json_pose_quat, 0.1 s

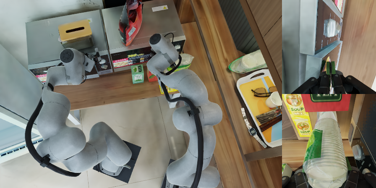R 643 67 195, 22 -36 -91, 85 53 0, 64. L 403 548 269, 36 5 -93, -70 -64 -30, 0. Camera -111 11 1589, 32 12 -94, 35 -94 0
{"right": {"position": [0.643, 0.067, 0.195], "rotation": [0.187, 0.472, 0.855, -0.106], "gripper": 0.064}, "left": {"position": [0.403, 0.548, 0.269], "rotation": [0.098, -0.893, 0.410, -0.156], "gripper": 0.000}}

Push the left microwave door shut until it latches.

{"right": {"gripper": 0.023}, "left": {"position": [0.420, 0.562, 0.272], "rotation": [0.116, -0.891, 0.407, -0.163]}}
